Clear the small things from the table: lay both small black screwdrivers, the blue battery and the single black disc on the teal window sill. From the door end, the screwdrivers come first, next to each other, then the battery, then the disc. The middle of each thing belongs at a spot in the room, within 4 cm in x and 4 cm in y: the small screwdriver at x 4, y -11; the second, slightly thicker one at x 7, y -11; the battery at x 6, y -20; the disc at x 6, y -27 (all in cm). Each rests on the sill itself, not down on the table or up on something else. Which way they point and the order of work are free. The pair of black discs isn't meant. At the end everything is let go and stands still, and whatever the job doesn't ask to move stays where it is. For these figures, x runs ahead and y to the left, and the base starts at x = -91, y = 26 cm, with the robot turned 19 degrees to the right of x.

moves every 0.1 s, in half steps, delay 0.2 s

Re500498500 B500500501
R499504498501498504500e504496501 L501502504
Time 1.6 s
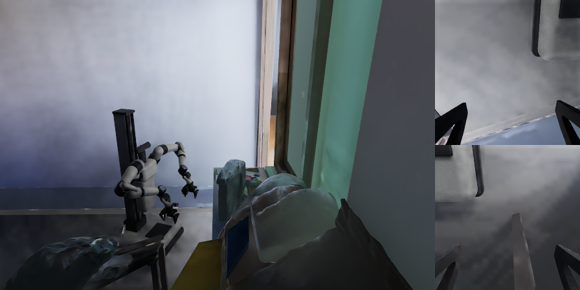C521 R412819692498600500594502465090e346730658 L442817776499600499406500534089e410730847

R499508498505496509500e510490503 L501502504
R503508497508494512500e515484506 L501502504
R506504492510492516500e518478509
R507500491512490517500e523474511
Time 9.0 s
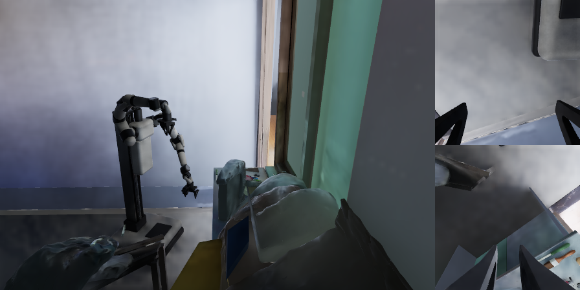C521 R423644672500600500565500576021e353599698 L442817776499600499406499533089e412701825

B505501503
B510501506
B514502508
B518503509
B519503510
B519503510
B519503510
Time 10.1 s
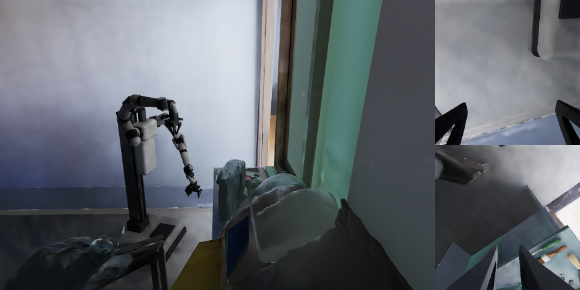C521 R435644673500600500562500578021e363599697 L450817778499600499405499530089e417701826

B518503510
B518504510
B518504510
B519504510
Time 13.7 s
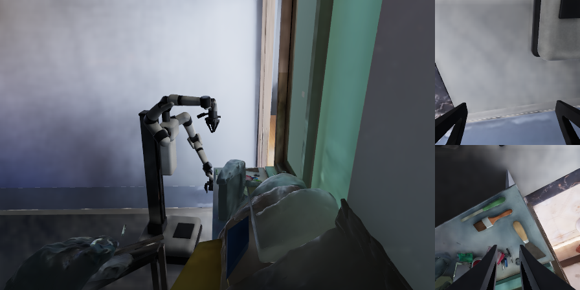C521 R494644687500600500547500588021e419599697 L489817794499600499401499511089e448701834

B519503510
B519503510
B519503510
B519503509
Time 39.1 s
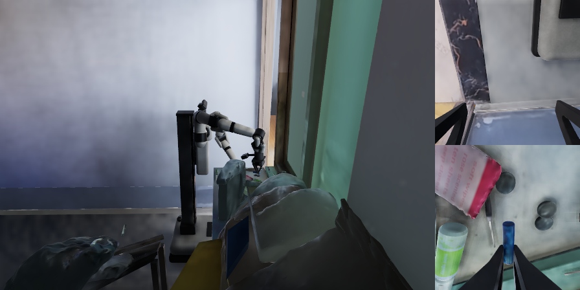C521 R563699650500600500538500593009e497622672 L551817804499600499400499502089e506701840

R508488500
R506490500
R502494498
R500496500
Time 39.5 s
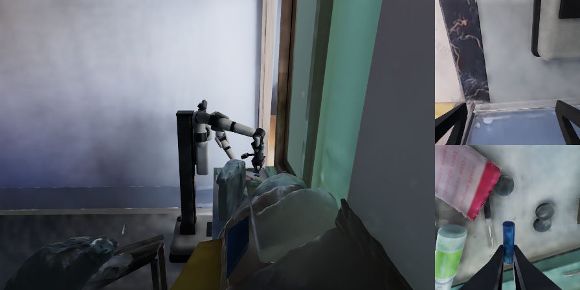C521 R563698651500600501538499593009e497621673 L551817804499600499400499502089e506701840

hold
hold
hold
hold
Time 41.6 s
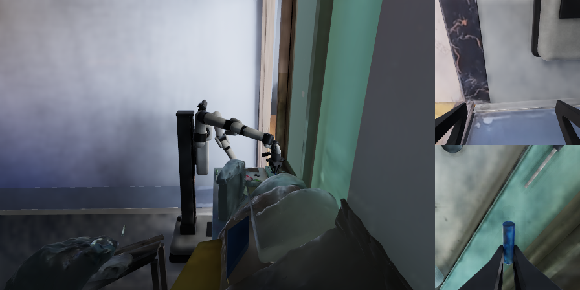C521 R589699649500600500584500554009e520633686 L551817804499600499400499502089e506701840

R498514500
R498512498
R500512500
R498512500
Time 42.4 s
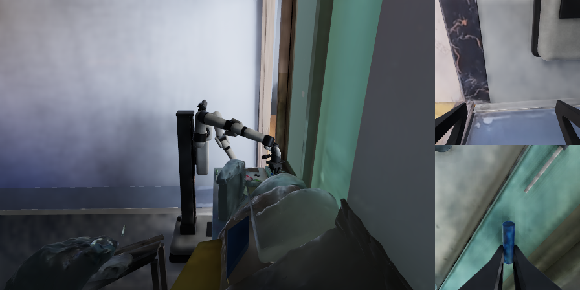C521 R589703648500600499584500554009e521634686 L551817804499600499400499502089e506701840

R498506500500500502515e494496490
hold
R496502498
R490504492
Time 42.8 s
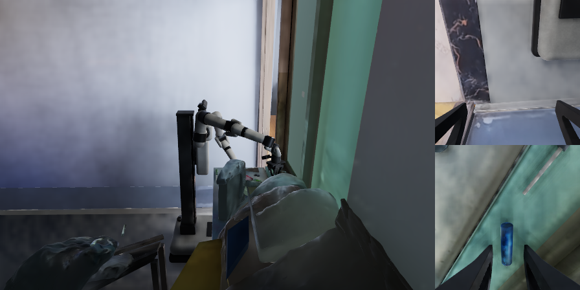C521 R590703650501600500583499555030e521634685 L551817804499600499400499502089e506701840

R498500496
hold
hold
hold
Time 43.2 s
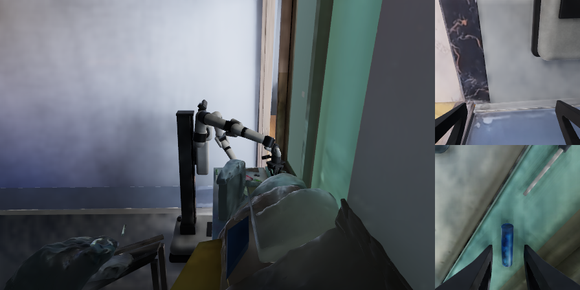C521 R589704649500600500584500555030e521634685 L551817804499600499400499501089e506701840

hold
hold
R498492500
R498484500
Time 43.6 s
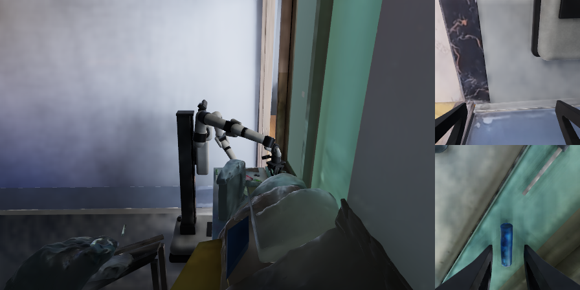C521 R590704649500600500584500555030e521634685 L551817804499600499400499501089e506701840

R498470498
R504462502
R498458502502488496500
R488458500502476496500
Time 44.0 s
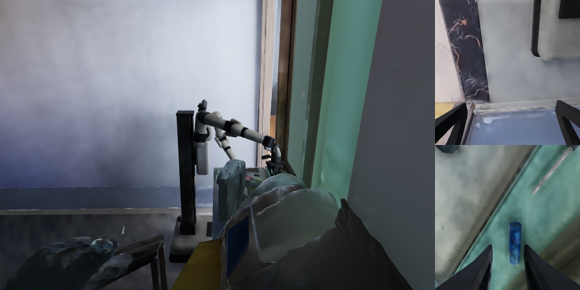C521 R588702648497600499584503554030e520634684 L551817804499600499400499501089e506701840

R472478496500470496495e480478486
R464496504500466498495e464474476
R456500500500464498494
R454494490500468498500
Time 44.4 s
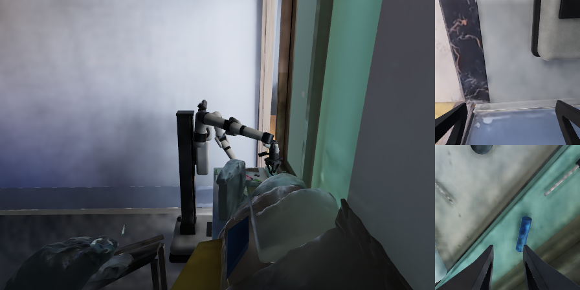C521 R583699649499600500571501570025e518631683 L551817804499600499400499501089e506701840

R458488494502468496495
R456494496502466496500
R474492498502480496500
R476492496502484498500
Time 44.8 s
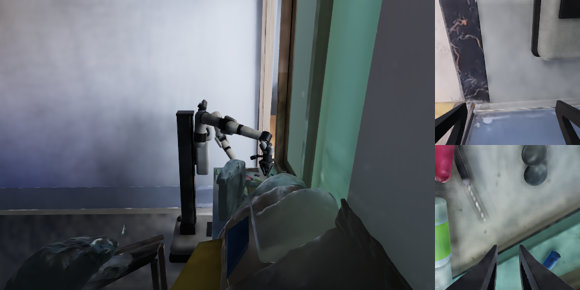C521 R573701647499600499552502585019e510627677 L551817805499600499400499501089e506701840

R474496498502480498500
R474498504504478498500
R478500496502490500500
R484498500502492500500
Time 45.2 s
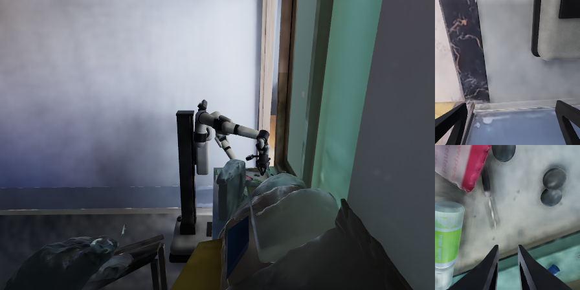C521 R568700646500600499540501591019e503626672 L551817805499600499400499501089e506701840

R488496504502488500500
R488496504502488500500
R488498502502492500500
R488498502502492498500
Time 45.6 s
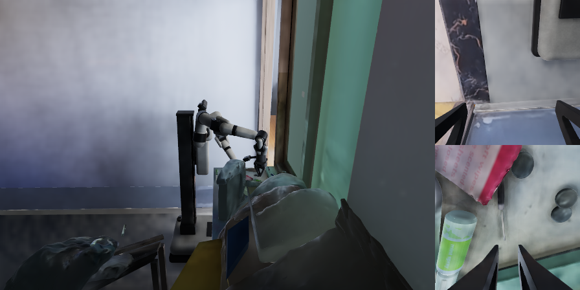C521 R565701645500600499534501594019e499626669 L551817805499600499400499501089e506701840

R492496504502492498500
R492496502502492498500e492490502
R494496502502494498500e496488506
R500492504
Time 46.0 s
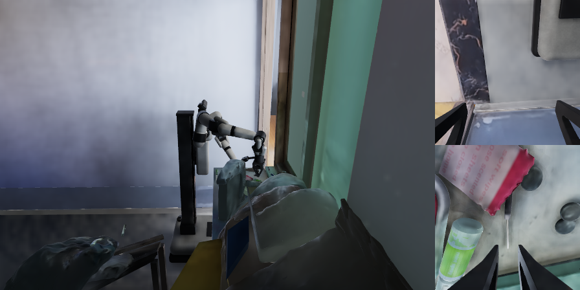C521 R562702645499600500530500596019e496627668 L551817805499600499400499501089e506701840

R516484510
R514488512
R512490510
R508492506
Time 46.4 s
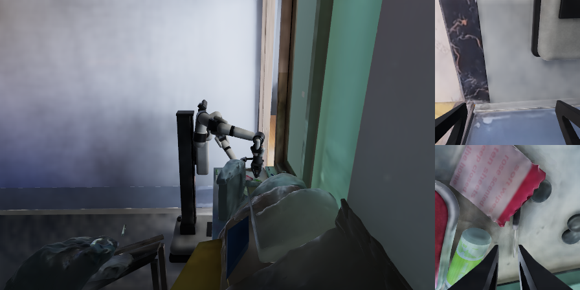C521 R561702644498600500529501596019e496626668 L551817805499600499400499501089e506701840

R504494504
R502496502
hold
hold
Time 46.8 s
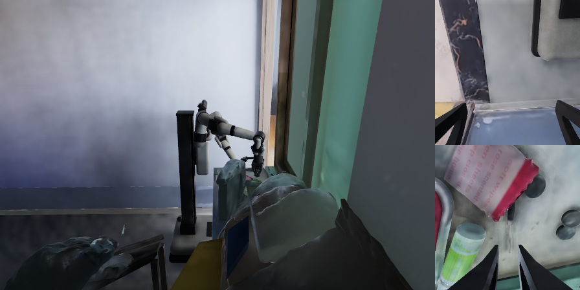C521 R562701645500600500528500596019e496626668 L551817805499600499400499501089e506701840

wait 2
R502510502
R504520504
R502528504500502502500
R496534504
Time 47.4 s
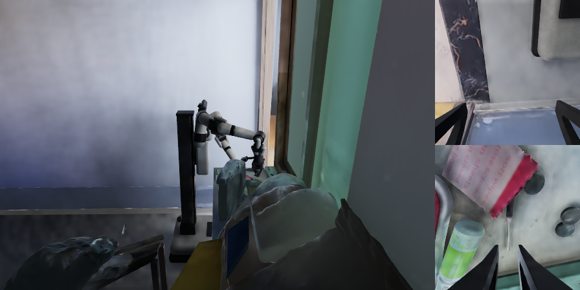C521 R563701645502600500528500596019e496626668 L551817805499600499400499501089e506701840

R494530498
R496522494
R496516496
R496514498
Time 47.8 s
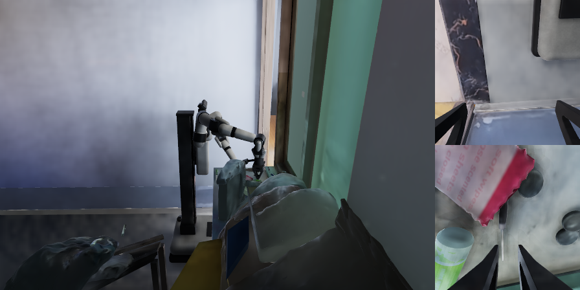C521 R564706646501600501529499596019e497627668 L551817805499600499400499501089e506701840

R496510498e504494508
R494510498e504494508
R498502496498502500495
R498500496498502500495
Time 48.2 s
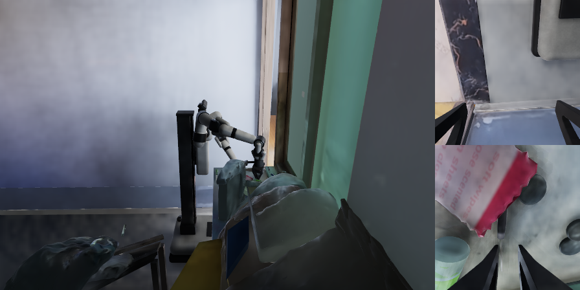C521 R563709647500600501528499596019e498627669 L551817805499600499400499501089e506701840

R498502496500502502492
R496502494500502502494
R498500496498500500495
R496502496
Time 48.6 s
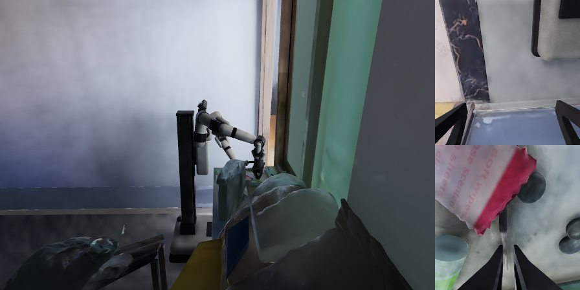C521 R564709647501600501529499596005e498627669 L551817805499600499400499501089e506701840

R496500498
R496500498
R498500496
R498500496
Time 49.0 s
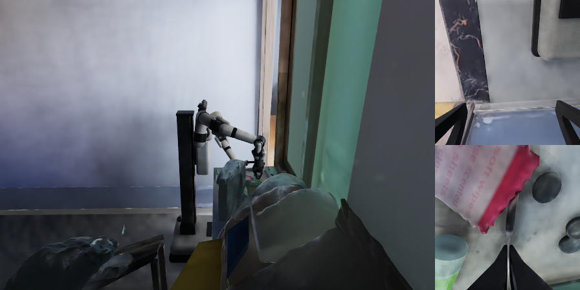C521 R564709647501600500529499596002e499627669 L551817805499600499400499501089e506701840

R498498498
R506498494
R514496492
R524496492
R532494500
R530486506
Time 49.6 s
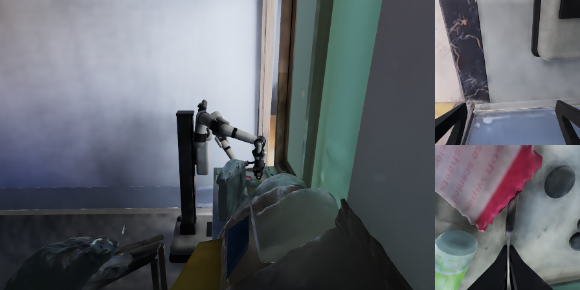C521 R565709643500600498529502596002e500628670 L551817805499600499400499501089e506701840

R524476508
R516468506
R512466506
R514464510
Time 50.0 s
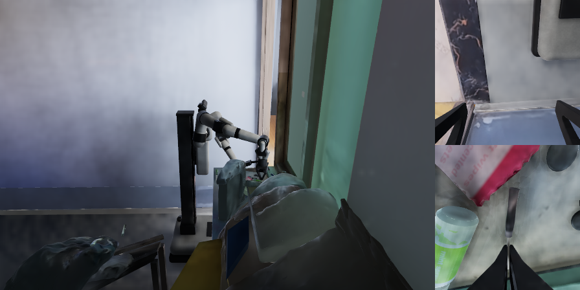C521 R568706643500600498529502596002e504629671 L551817805499600499400499501089e506701840

R518460514
R522462522
R522466524
R518476520
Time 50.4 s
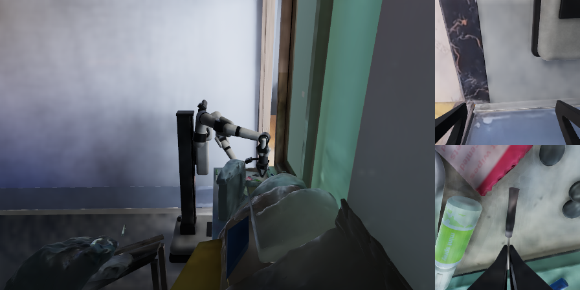C521 R569701643499600498529502596002e505628672 L551817805499600499400499501089e506701840

R514484514
R508490508
R508492508
R508492508
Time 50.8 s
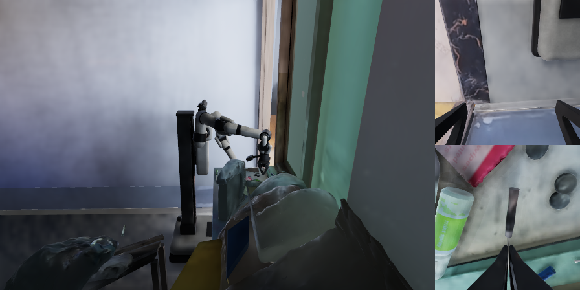C521 R571699645499600499529501596002e506627673 L551817805499600499400499501089e506701840

R508492508
R506492508
R504494504
R502496502
hold
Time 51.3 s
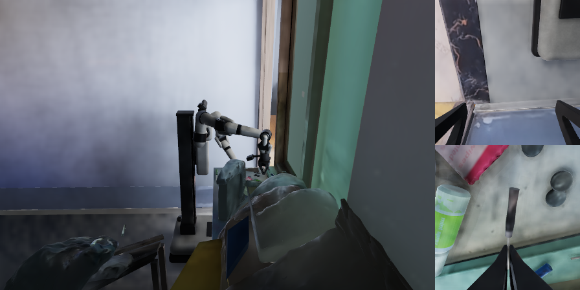C521 R572698646500600499529501596002e506627674 L551817805499600499400499501089e506701840

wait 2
R508498510502516498500
R514496518504530496500
R522492516500534496500
R528488522502534494500
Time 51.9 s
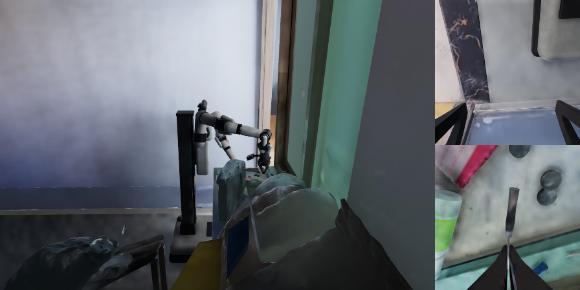C521 R572699648500600502539498592002e507626676 L551817805499600499400499501089e506701840

R526490524502534494500
R522492522500536494500
R522490518500536494500
R520492522502534494500
